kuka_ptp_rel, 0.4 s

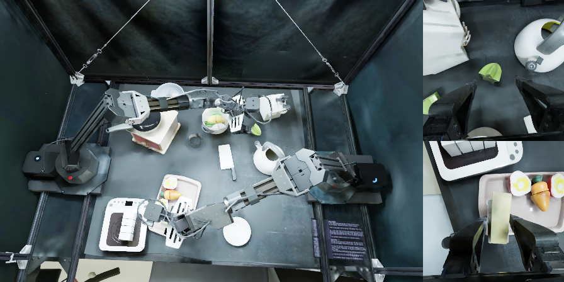R joints 23 40 -28 -17 59 43, -196 102 89, 9 40 -91, 98 -21 1, 33. L joints 22 44 -25 -28 35 41, 193 -171 77, -4 -67 -74, -100 4 1, 62. Camera -320 -19 1040, 41 0 -91, 3 -100 2

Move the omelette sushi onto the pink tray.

R: PTP_REL {A1 -0.64, A2 2.84, A3 2.44, A4 -0.90, A5 -5.32, A6 1.03}
R: GRIP(19.6)
